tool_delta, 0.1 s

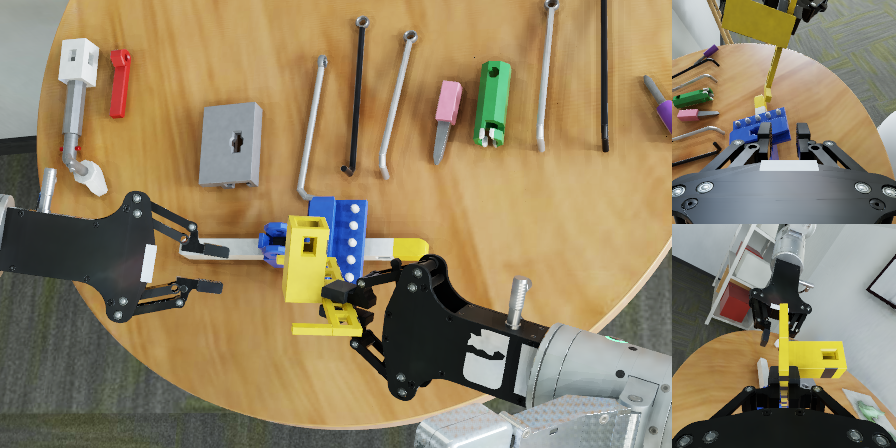R -174 586 143, -92 11 38, 27 -54 80, 5. L -283 611 182, 85 51 -9, -24 24 -94, 18. Camera 715, -28 91 31, 96 29 0

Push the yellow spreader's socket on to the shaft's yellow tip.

R493501492498489485495 L475496492498484491510
